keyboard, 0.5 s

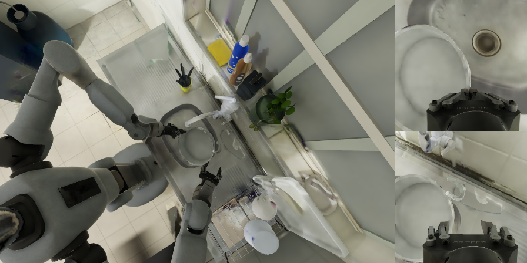R 88 848 -85, 31 81 50, 88 -6 -47, 60. L -68 957 95, 65 76 2, -51 42 75, 2. Camera 1042, 1 99 10, 100 -1 0

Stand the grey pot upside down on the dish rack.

R> a17 f14 w13 k3 q2 j2 x1 L> a1 f1 w2 x2
